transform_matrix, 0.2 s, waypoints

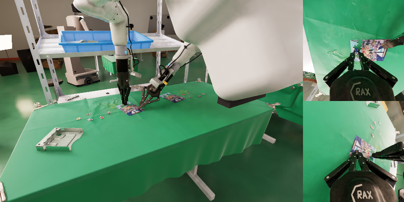R 340 90 15, 2 71 -71, 72 47 50, 0. L 435 141 17, 0 0 -100, -98 -22 0, 12. Camera -345 385 381, 81 -43 -40, -47 -88 0
right matrix: -0.689 0.724 0.023 0.340 0.522 0.474 0.709 0.090 0.502 0.501 -0.705 0.015; gripper: 0.000
left matrix: 0.219 -0.976 0.002 0.435 -0.976 -0.219 0.001 0.141 0.000 -0.003 -1.000 0.017; gripper: 0.012

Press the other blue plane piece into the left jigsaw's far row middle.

right matrix: -0.690 0.724 0.023 0.340 0.522 0.475 0.708 0.090 0.502 0.501 -0.705 0.015
left matrix: 0.220 -0.976 0.002 0.436 -0.976 -0.220 0.001 0.143 0.000 -0.002 -1.000 0.017; gripper: 0.005
